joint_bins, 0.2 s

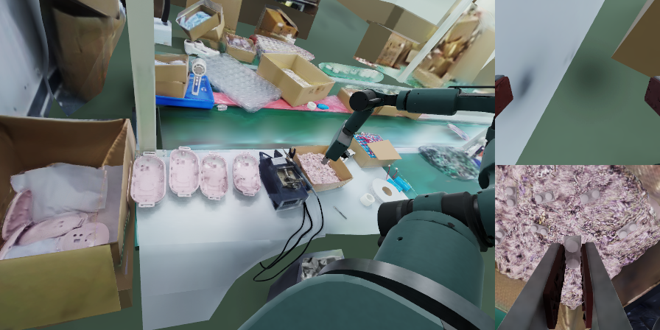R joints 51 -1 118 82 94 -56 -25, 391 -791 103, 0 -1 -100, -27 96 0, 9. L joints -84 -90 106 -104 20 45 -21, 512 396 -186, 55 -1 -84, -1 -100 0, 86. Base. Head -47 55. Camera 290 -38 641, 32 -62 -72, -68 -68 28

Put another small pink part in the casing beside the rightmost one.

133 126 132 130 124 119 130 0 128 128 128 128 128 128 128 255 128 128 128 128 128
